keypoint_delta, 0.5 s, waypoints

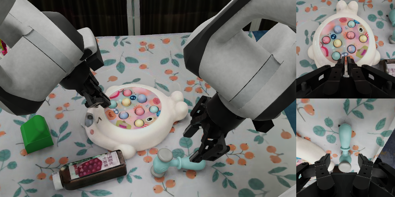R 98 649 453, -45 89 -4, 14 3 -99, 56. L -108 643 578, 45 88 13, 28 0 -96, 6. Camera 746, 0 74 67, 100 0 0

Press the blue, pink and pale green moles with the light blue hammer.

R480560501509507488511502497 L500535502501500502501500502
